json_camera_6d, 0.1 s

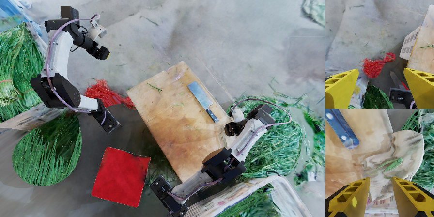R 364 116 854, -7 31 95, 98 -13 12, 45. L -314 -296 814, 27 -5 96, 78 60 -18, 94. Camera 898, 0 -28 -96
{"right": {"position": [0.364, 0.116, 0.854], "rotation": [-0.159, -0.943, 0.293, 0.985, -0.130, 0.116], "gripper": 0.045}, "left": {"position": [-0.314, -0.296, 0.814], "rotation": [0.564, -0.801, -0.199, 0.782, 0.596, -0.184], "gripper": 0.094}}

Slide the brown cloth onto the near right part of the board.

{"right": {"position": [0.383, 0.127, 0.827], "rotation": [-0.097, -0.951, 0.295, 0.995, -0.091, 0.033], "gripper": 0.046}, "left": {"position": [-0.314, -0.296, 0.814], "rotation": [0.564, -0.801, -0.199, 0.782, 0.596, -0.184], "gripper": 0.094}}
